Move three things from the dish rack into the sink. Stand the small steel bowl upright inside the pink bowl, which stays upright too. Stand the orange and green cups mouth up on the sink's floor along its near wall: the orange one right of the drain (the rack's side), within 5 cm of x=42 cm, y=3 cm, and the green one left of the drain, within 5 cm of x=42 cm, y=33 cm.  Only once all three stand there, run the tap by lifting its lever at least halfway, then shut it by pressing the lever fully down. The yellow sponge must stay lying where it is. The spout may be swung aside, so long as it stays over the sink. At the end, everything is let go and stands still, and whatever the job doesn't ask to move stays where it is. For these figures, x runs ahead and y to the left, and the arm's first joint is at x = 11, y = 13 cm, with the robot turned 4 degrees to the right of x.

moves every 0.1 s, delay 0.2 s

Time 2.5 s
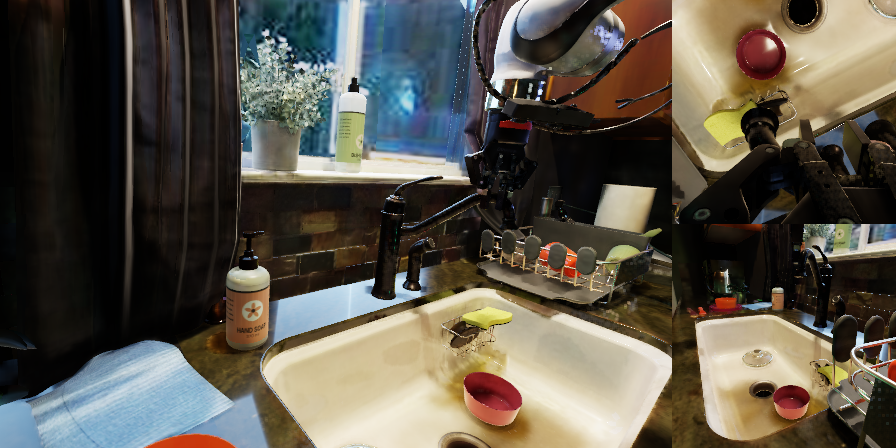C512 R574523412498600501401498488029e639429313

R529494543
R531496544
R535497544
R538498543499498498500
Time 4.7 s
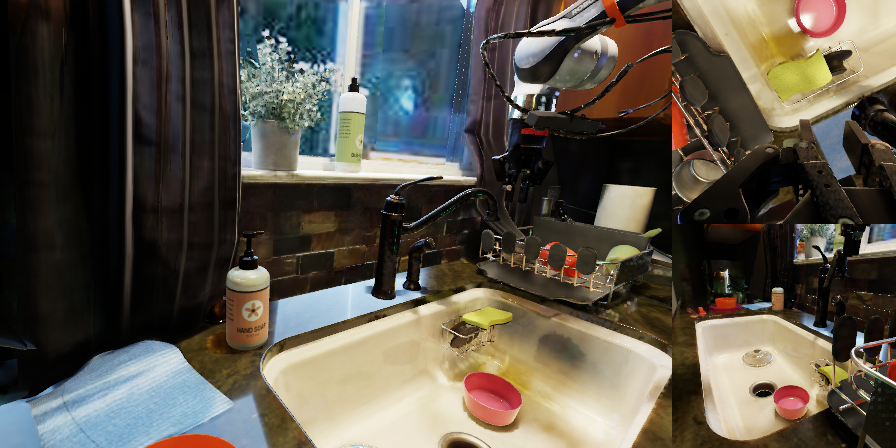C512 R601522441500600500401500487029e637431329

hold
R509501507500502501500
R517502515501504502500
R533504530501508504500
R544506542501511506500
R553508554501514509500
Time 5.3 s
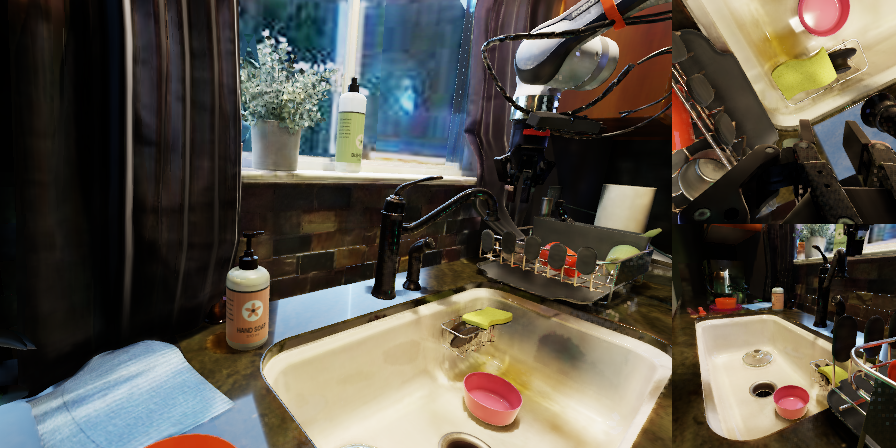C512 R605522443500600500401500489029e637431330

R557509563502515511500
R558511568502516512500
R558512571502516512500
R554523570502516511500
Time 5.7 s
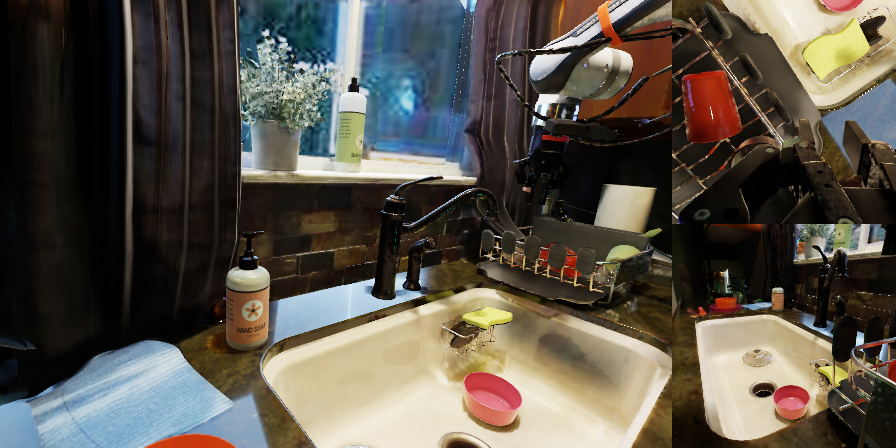C512 R623524456495600500400495503029e639434339

R551533567501515510500
R534549552501510508500
R519559539501506506500
R505553528502503504500
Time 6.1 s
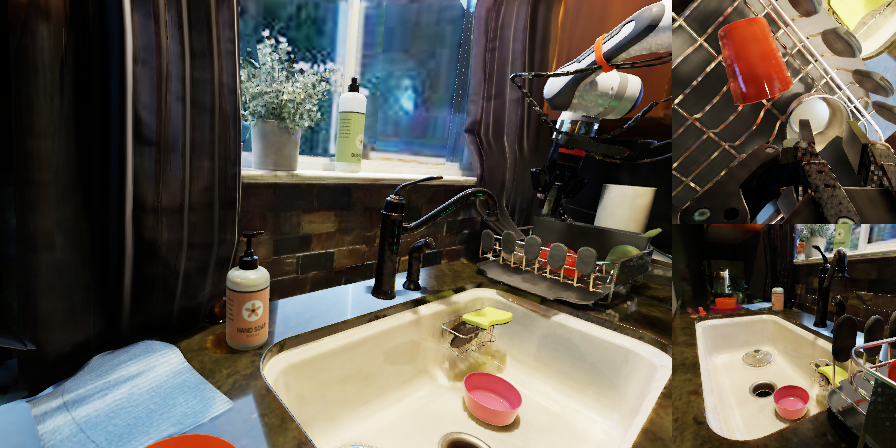C512 R642530473486599502403486518029e641441354

R498542520502502503500
R495522515503502502500
R495506511504502503500
R495497509504502503500
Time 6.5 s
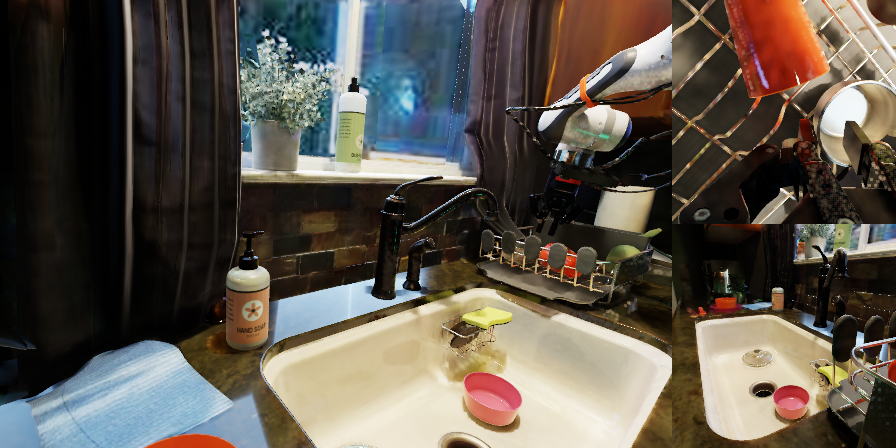C512 R647548479485599500403485521029e642448364

R495494508504502503500
R495495507504502503500
R495496505503502503500
R495497505503502503500
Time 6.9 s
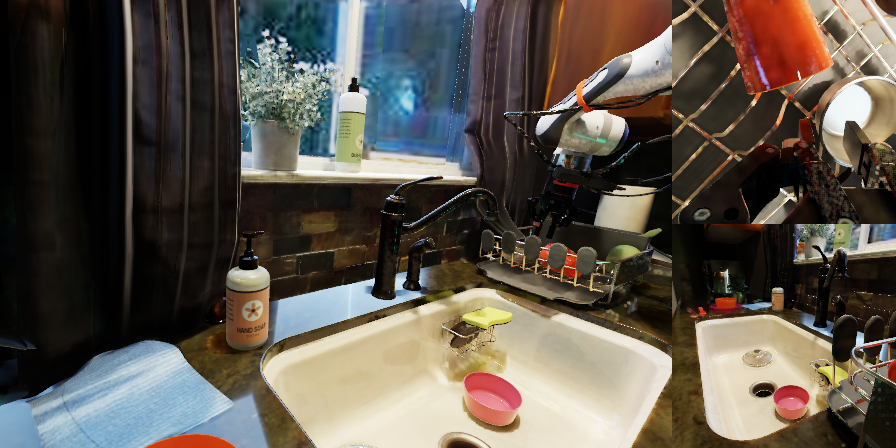C512 R647549480485599501403485521029e642449366

R495497505503502503500
R495497505503502503500
R495497505503502503500
R495497504503502503500
R497498504503501502500
R498498502
hold
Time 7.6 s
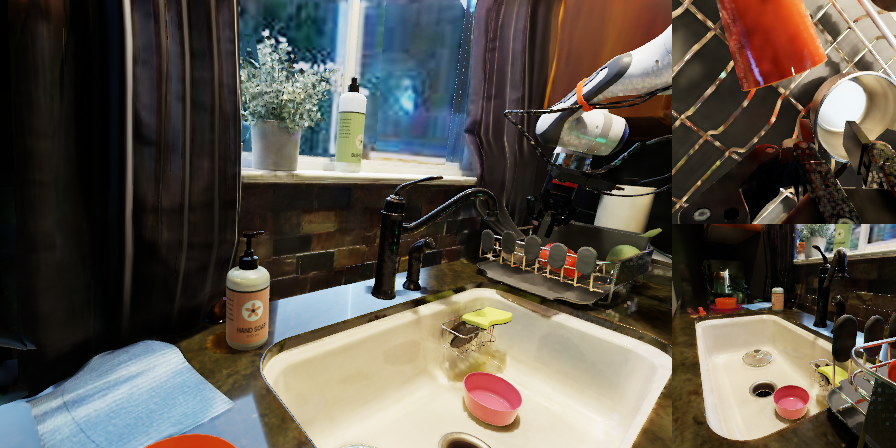C512 R646548481483599502404483521029e642449366

hold
hold
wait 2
R499500498
R499500497
